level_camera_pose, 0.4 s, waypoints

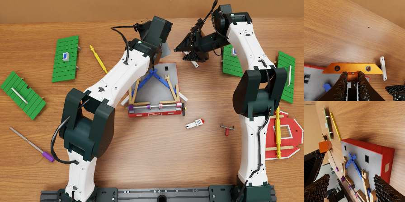R 110 667 440, -82 57 -2, 58 82 -4, 60. L 12 651 450, 9 78 62, 92 -31 25, 13. Camera 789, 0 94 35, 100 0 0
R527667360418557498558582496060 L503663362509578562592469525013

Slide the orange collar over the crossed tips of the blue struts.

R526673361419559496559581501060 L500669360501589545599494510000
